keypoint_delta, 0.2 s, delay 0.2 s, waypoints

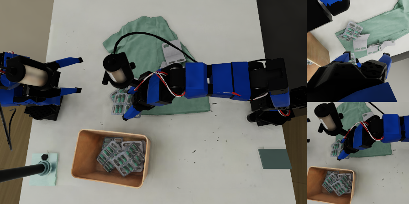R -84 396 103, -66 75 2, 14 9 99, 53. L -203 364 140, 67 74 7, 19 -26 95, 59. Camera 498, -7 97 24, 100 7 0

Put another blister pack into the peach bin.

R509477420495466456440447441 L500500500500499496502497504
